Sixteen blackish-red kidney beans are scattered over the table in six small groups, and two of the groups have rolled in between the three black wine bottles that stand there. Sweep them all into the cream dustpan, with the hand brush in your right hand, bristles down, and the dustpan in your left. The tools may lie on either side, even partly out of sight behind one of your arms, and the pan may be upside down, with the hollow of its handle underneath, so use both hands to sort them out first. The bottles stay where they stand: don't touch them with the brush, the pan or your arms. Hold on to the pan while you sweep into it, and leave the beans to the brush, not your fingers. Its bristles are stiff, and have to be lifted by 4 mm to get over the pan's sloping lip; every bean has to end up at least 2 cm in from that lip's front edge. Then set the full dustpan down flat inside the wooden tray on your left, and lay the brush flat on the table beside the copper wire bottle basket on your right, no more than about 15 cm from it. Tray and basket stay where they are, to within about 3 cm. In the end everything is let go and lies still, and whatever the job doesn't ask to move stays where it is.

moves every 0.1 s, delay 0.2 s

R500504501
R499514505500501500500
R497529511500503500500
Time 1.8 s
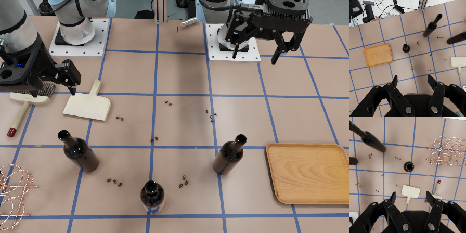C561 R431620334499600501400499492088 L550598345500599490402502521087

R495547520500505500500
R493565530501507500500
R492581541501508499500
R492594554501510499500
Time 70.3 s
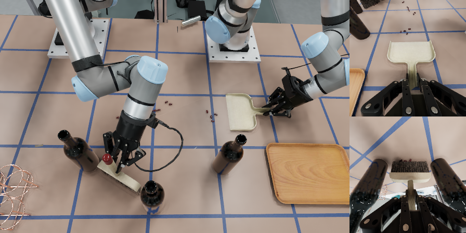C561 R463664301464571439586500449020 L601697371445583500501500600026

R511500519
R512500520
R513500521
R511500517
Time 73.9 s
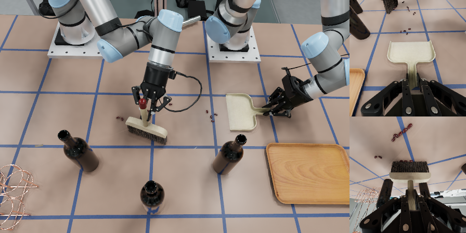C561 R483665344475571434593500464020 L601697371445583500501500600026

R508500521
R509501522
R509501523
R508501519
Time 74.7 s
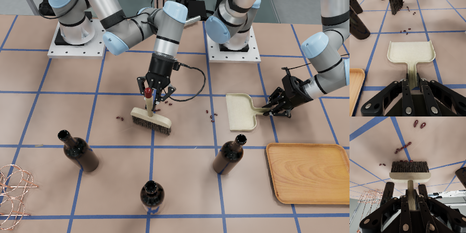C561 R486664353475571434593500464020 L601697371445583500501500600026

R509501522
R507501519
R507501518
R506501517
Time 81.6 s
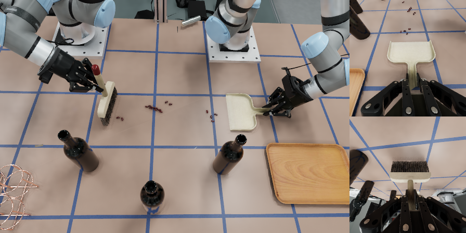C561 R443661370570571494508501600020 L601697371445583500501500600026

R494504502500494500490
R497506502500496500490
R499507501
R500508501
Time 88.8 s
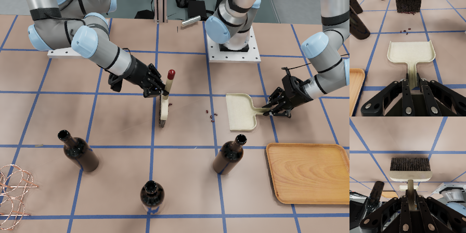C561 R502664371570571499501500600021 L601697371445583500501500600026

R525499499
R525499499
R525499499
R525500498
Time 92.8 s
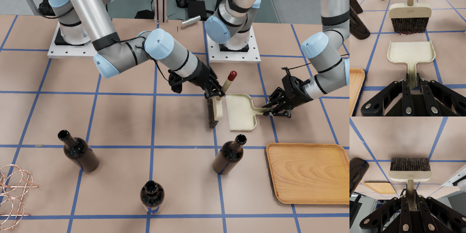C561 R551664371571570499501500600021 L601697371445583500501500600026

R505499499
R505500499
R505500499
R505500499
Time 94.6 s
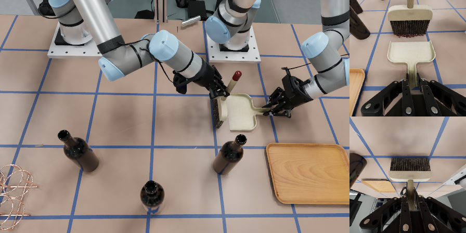C561 R555664370576566499501501600020 L601697371445583500501500600026

R507501501500500496490
R506501500
R506500500
R506499500
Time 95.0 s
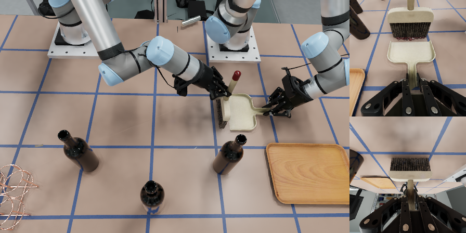C561 R557664371578562499501500600020 L601697371445583500501500600026

R506499500
R505500500
R505500500
R503500500
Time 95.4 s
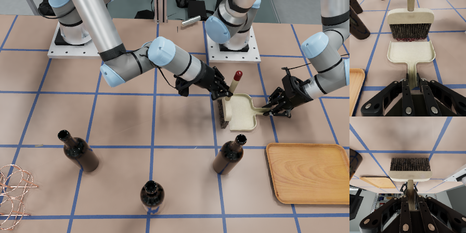C561 R558664371579562499501501600020 L601697371445583500501500600026

R503500500
R503500500
R504500500
R504500500
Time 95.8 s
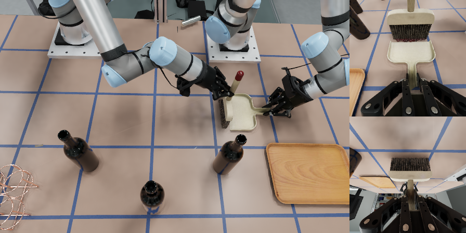C561 R559664371579562499501501600020 L601697371445583500501500600026

R504500500
R504500500
R504500500
R504500500
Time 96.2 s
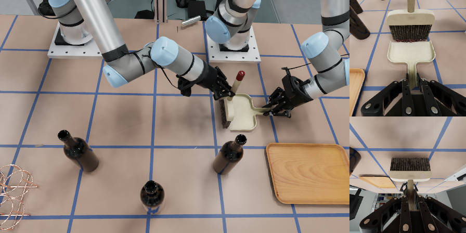C561 R560664371579562499501501600020 L601697371445583500501500600026

R503500500
R502500500
hold
hold
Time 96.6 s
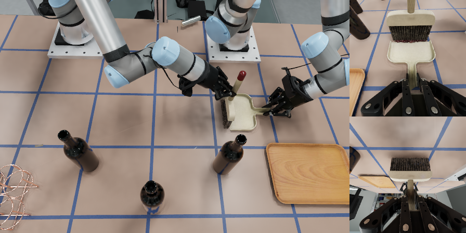C561 R561664371579562499501501600020 L601697371445583500501500600026

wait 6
R503500500
R507500500500500499490
R509499500
R511498499
R511497499
R511497499
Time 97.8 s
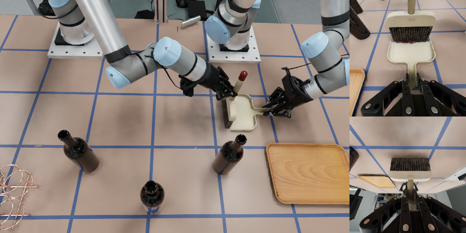C561 R562664371579561499501500600020 L601697371445583500501500600026

R514497499
R518498499
R515499499
R517499499
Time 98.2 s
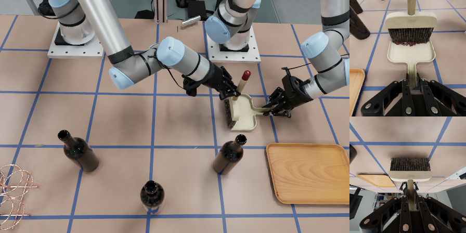C561 R565663371579561499501500600020 L601697371445583500501500600026

R518500499
R520500499
R522500499
R523500499
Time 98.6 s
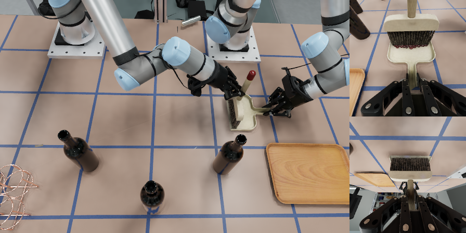C561 R570663371579561499501500600020 L601697371445583500501500600026

R523500499
R514493500
R505485500
R489465501
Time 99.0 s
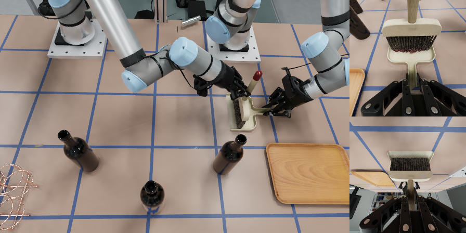C561 R575663371579561499501500600020 L601697371445583500501500600026

R475447501
R461432502
R450425502
R458441502
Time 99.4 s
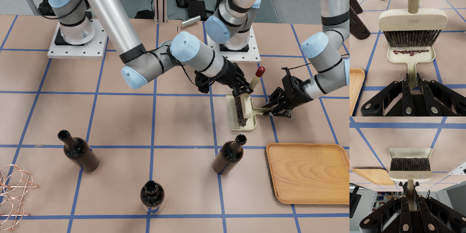C561 R571653371579561499501500600020 L601697371445583500501500600026

R455439503
R452438503
R462450502
R472464502
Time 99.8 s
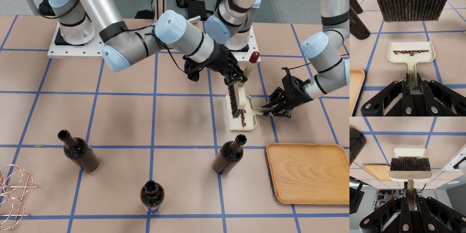C561 R561640371579561499501500600020 L601697371445583500501500600026

R483478501
R491489501
R495494501
R498497500
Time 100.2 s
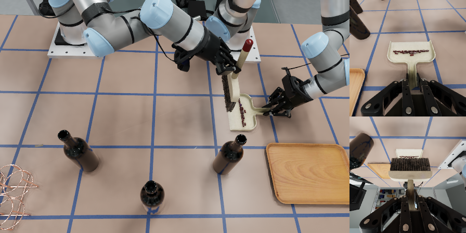C561 R555631371579561499501500600020 L601697371445583500501500600026

R499498500
hold
hold
hold
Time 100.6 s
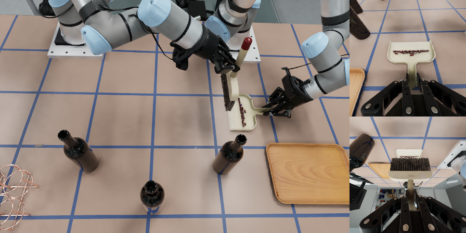C561 R554630371579561499501500600020 L601697371445583500501500600026

hold
R495502499500500502490 L503500495
R489504498500500504490 L506499490
R483505498500500505490 L509498485
R479506497500500507490 L511498482
R477507497501500507490 L513497480
R476507496501500507490 L513497479
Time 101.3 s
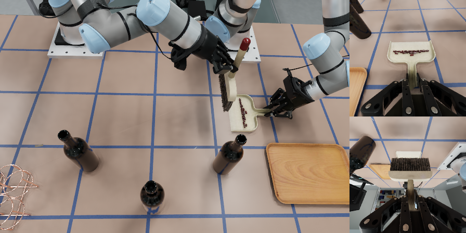C561 R552631370577563499501501600020 L603696368445583500501500600026

R475507496501500508490 L513497479
R476507496500500507490 L513498480
R476507497500500507490 L513498480
R476507497500500507490 L513498480
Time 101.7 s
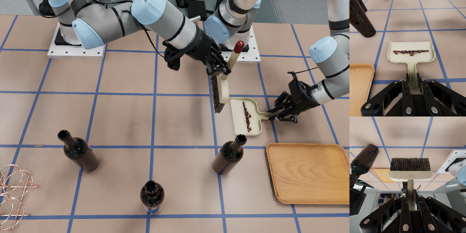C561 R546633369573568499501500600020 L606696364445583500501500600026

R476507497500500508490 L513497479
R476507497500500508490 L513497479500500501490
R476507496500500508490 L513497479
R476507496500500508490 L513497479
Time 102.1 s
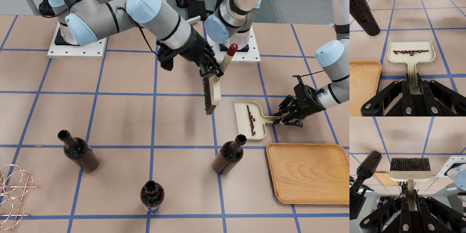C561 R540635368569573499501501600020 L610695358444583500501500600026

R475507496501500508490 L513497479
R476506497501500507490 L513498480
R476506497501500507490 L513498480
R476506496500500507490 L513498479
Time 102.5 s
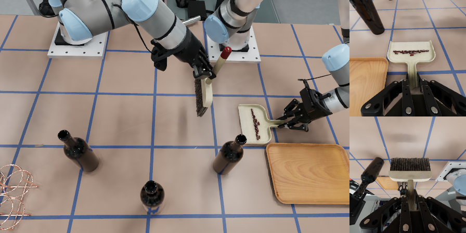C561 R535636367564577499501500600020 L613694354444583500501500600026

R476506496500500508490 L513498479500500501490
R476507496500500508490 L513497479
R476507496500500508490 L513497479
R476506496500500508490 L513497479
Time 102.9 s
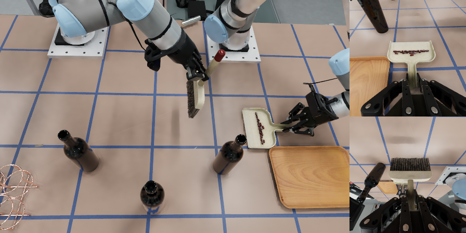C561 R529638366560580499500500600020 L616694350444583500501500600026

R475506496500500508490 L513497478
R476505496500500507490 L513498479
R476505496500500507490 L513498479500500501490
R476505496500500507490 L513498480
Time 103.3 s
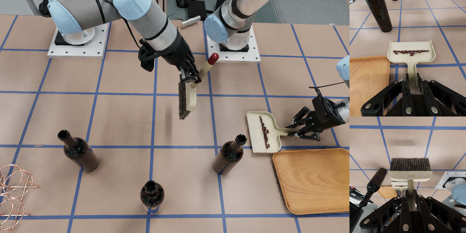C561 R523639365554584499500501600020 L619693345443582500501500600027

R476506496500500507490 L513498479
R476506496500500508490 L513497479
R476506496500500508490 L513497479
R476506496500500508490 L513497479
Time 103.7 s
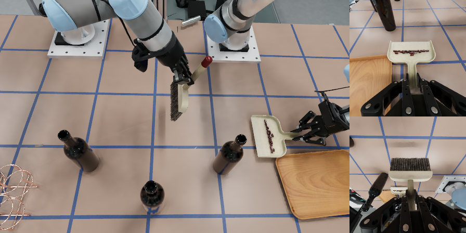C561 R518641364549587499500501600020 L623693340443582500501500600027

R476505496500500508490 L513497479500500501490
R476505496500500507490 L513498480
R476505496500500507490 L513498480
R476505496500501507490 L513498479
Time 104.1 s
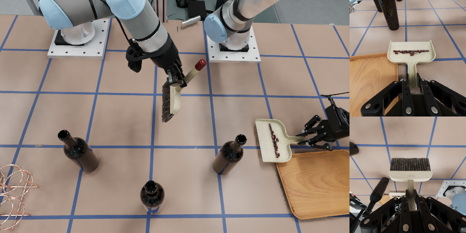C561 R512642363543590499500501600020 L626692335442582500501500600027

R476506496500501507490 L513498479
R476506496500500508490 L513497479500500501490
R476506496500500508490 L513497479
R475506496501500508490 L513497479
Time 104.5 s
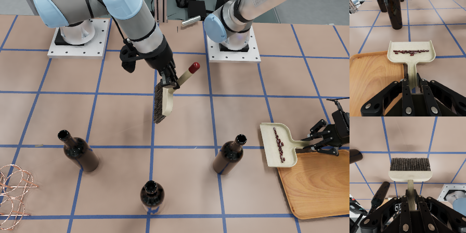C561 R507644362538592499501501600020 L630691330442582500501500600027

R475506495500500508490 L513497479
R476505495500500507490 L512498480
R476505496500500507490 L512498479
R476505496500500507490 L513498479501500501490
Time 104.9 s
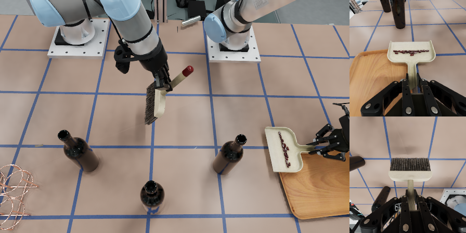C561 R501645361532595499500501600020 L633691326442581500501501600027

R476505496500500508490 L513498479
R476506496500500508490 L513497479
R476506496500500508490 L513497479
R476506496500500508490 L513497479
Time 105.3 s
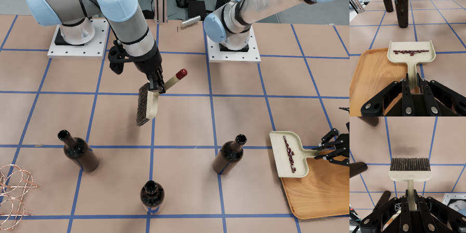C561 R495647360526596499500501600020 L636690321441581501501500600027

R475505496500500508490 L513498479
R476505496500500507490 L513498480500500501490
R476505496500500507490 L511498482
R476505495500500507490 L510499484
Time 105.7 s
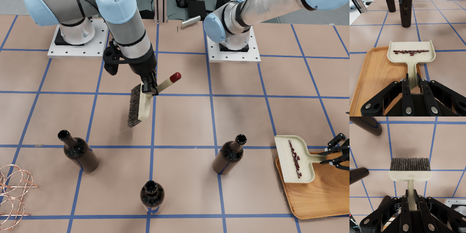C561 R490649359520598499500501600020 L640689316441581501501500600027

R476506496501500507490 L509499485
R475506496501500508490 L508499486
R475506496501500508490 L508499487
R475506496500500508490 L507499487
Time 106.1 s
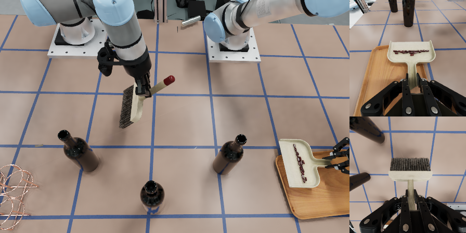C561 R484650357514599499500501600020 L642689313440580501501500600027

R475507496500500508490 L507500488
R477507496500500507490 L507500488
R476507496501500507490 L505500491
R476508497501500508490 L504501493
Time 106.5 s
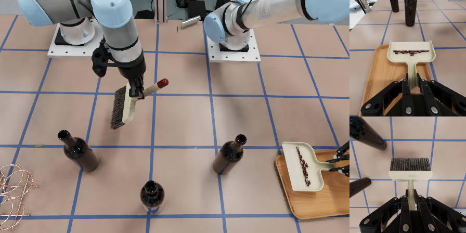C561 R478651356508600498500502600020 L644689310440580501501500600027

R475508497501500508490 L502501495
R475508497501500508490 L502501497
R475507496500500508490 L501501497
R475508496500500508490 L501501498
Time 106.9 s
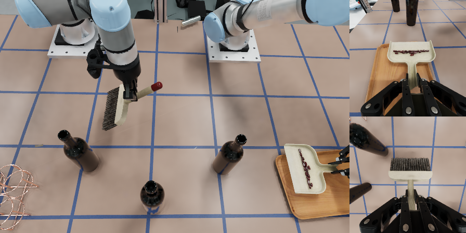C561 R473652355502600499500501600020 L645689308440580501501500600027

R475508496500500508490 L501501498
R476508497501500507490 L501502498
R476508497501500507490 L501502498
R476507497501500508490 L500502499
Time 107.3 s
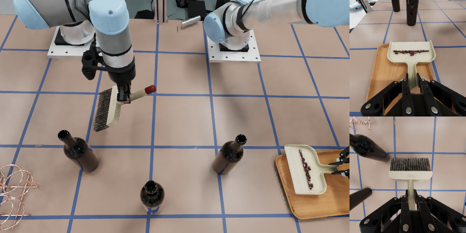C561 R467654354496600498500502600020 L646689308440580501501500600027

R476508497501500508490 L500502499
R475508497501501508490
R475508497501501508490 L500502499
R475508497501500508490
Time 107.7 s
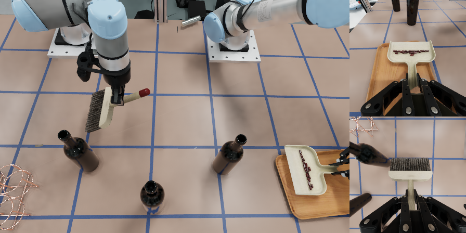C561 R461655353490599498500502600020 L646689307440580501501500600027

R475508497501500508490 L501502499
R476507497500500507490 L501501499499500499490
R476507497500500507490 L501502499
R476507497500500507490 L500504499
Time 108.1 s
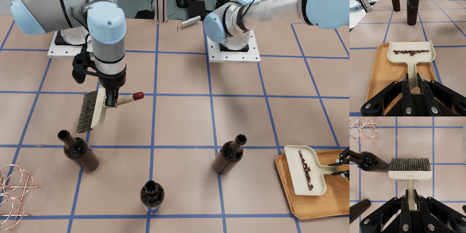C561 R456657352483599499500501600020 L646690307440580501501500600027

R476507496500500507490 L500505500500500498490
R475507496501500508490 L500505500
R475508496501500508490 L500506500
R475508496501500508490 L500506501500500498490
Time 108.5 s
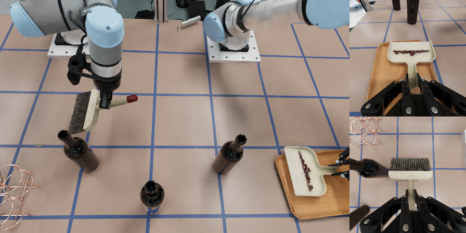C561 R450658351478598498500502600020 L646691307441581500501500600027

R475508497501500507490 L500506501
R476507497501500507490 L499506501
R476507496500500506490 L499505501500500498490
R476507496500500505490 L500504501
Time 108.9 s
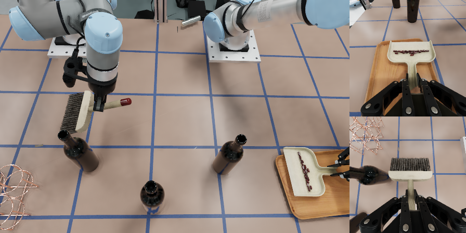C561 R444660350472596499500501600020 L646692307442582501501500600027

R476508496500500505490 L500503501
R476508496500500505490
R476508496500500505490 L500501500
R476508496500500504490 L500501500
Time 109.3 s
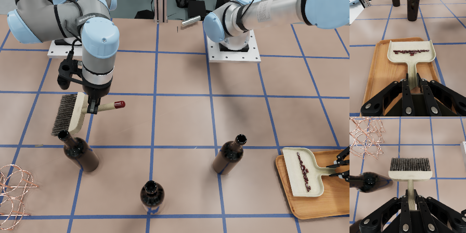C561 R439661348468595498500502600020 L646693307443582501501500600027

R476508495501500504490 L500501500500500499490
R477508496501500504490 L500501500
R477508495501500503490 L500502500
R477508495
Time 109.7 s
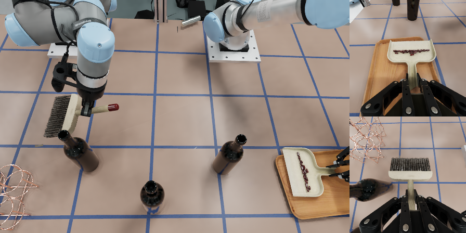C561 R433663347465594498500502600020 L646694307444583501501500600027

R476508495500500502490 L500502500500500499490
R476508495
R476508495500500502490 L500502500
R476508495
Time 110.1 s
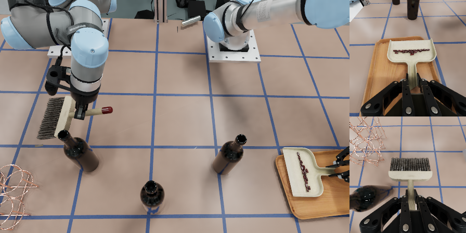C561 R428664346463593498500502600020 L646694307444583501501500600027

R476508495500500502490 L500502500500500499490
R477508496
R477508496500500502490 L500501500500500499535
R477508496 L500501501500500499535
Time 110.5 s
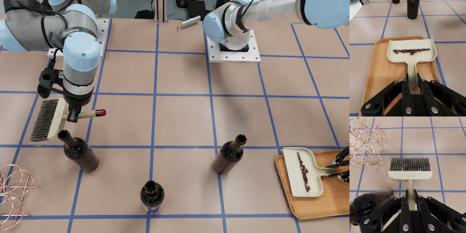C561 R422666344462592498500502600020 L646694307445583501501500600027

R477508495501500502490 L500500501500500500535
R476508495 L500500501500500500535
R476509495501500502490 L500499500500500500528
R476509495 L500499500500500500514
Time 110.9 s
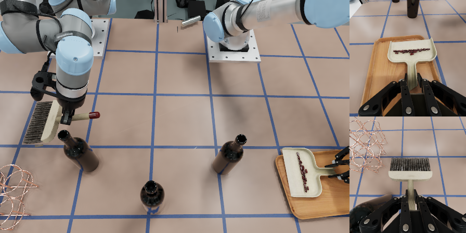C561 R417667343461592498500502600020 L646695307445584501501500600047

R476509495500500502490 L500498500
R477508496
R477508496500500502490 L500494500500500500526
R477508496 L500490500500500500526
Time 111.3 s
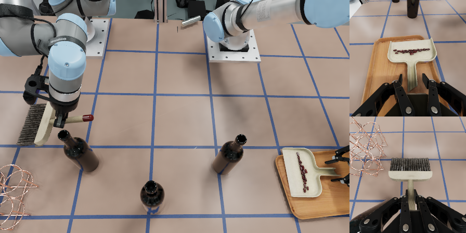C561 R411669342460591498500502600020 L646695307445584501501500600061

R477508495500500502490 L500486500500500500526
R476508495 L500483499500500500525
R476508495500500502490 L500481499500500500513
R476508495 L500480499
